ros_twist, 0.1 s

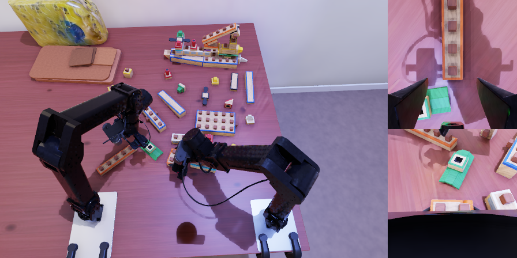R 208 48 21, 17 69 -70, 97 -24 0, 63. L 251 208 57, -17 19 -97, 74 68 0, 61. Camera -110 -43 851, 47 2 -88, 4 -100 0

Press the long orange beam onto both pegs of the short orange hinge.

right_twist: {linear: {x: 0.000, y: 0.000, z: 0.000}, angular: {x: 0.00, y: 0.00, z: 0.00}}
right_gripper: {position: 0.023}
left_twist: {linear: {x: -0.013, y: 0.017, z: -0.063}, angular: {x: 0.00, y: 0.00, z: 0.00}}
left_gripper: {position: 0.062}
